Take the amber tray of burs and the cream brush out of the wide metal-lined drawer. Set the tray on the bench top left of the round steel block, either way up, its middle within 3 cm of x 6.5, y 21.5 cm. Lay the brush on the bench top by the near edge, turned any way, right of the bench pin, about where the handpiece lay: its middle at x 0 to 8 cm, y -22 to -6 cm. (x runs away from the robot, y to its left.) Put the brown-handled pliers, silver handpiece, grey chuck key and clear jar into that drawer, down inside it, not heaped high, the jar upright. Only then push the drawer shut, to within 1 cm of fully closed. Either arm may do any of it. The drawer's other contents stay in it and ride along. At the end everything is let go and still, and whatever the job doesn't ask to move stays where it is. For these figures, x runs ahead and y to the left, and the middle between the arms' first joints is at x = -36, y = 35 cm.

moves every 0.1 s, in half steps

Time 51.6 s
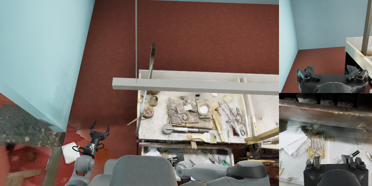C562 R558859297498596527599499512059e622720262 L440789348520528594598500479089e408768192

R415500527497510503500
R439500520499506504500
R475502508
R490500508
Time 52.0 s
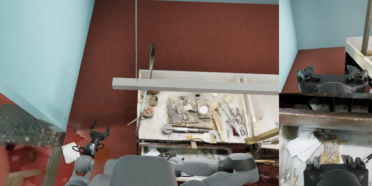C562 R548859300497597526600501508059e618726270 L440789348520528594598500479089e408768192

hold
hold
R502510492500500500515
R502520482500498500515
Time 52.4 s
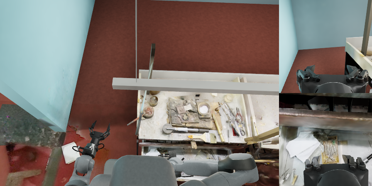C562 R548860300497597526600500508067e618727270 L440789348520528594598500479089e408768192

R500542475500496500510
R500560475
R499560487
R498552500
